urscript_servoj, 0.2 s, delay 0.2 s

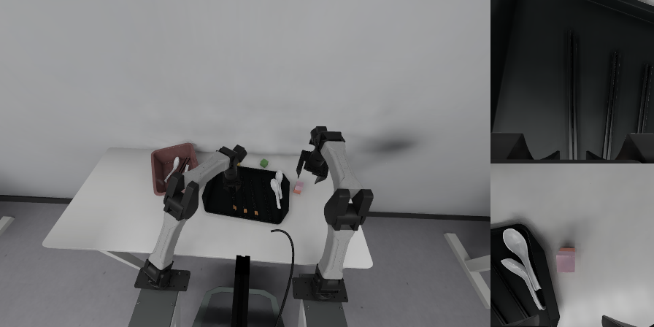R joints 3 121 122 -81 2 21, 401 -271 166, 17 -2 -98, -31 -95 -4, 74. L joints -29 133 117 -66 -4 -39, 383 64 56, 14 0 -99, 18 -98 3, 30. Camera -100 -10 883, 62 2 -78, 6 -100 2
servoj([0.0461, 2.1139, 2.1207, -1.4075, 0.0298, 0.3582]) # right
rq_move(0) # right
servoj([-0.5120, 2.3225, 2.0371, -1.1583, -0.0697, -0.6885]) # left
rq_move(150) # left

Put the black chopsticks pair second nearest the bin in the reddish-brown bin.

rq_move(1) # right
servoj([-0.5230, 2.3349, 2.0412, -1.1546, -0.1003, -0.7137]) # left
rq_move(147) # left
